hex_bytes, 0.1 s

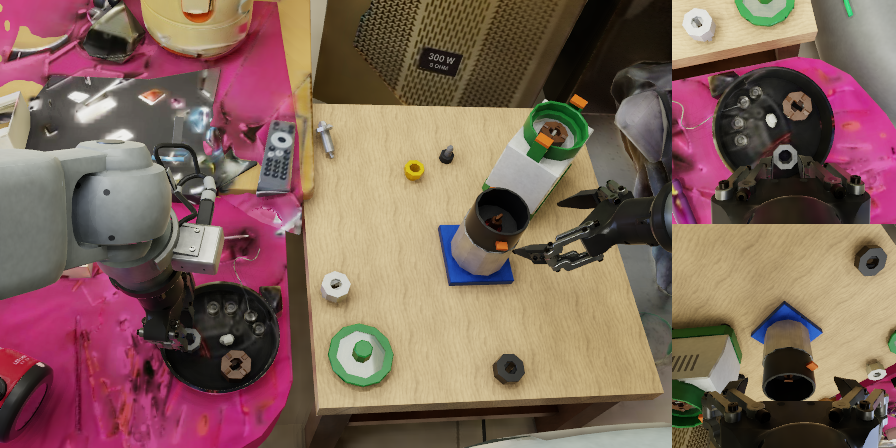R 347 726 454, -42 82 39, -68 0 -73, 96. L -64 828 332, 17 99 0, -9 1 -100, 26. Camera 869, 12 85 51, 99 -14 0

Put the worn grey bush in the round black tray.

8008008008008008000017FD80380E800800800FFF
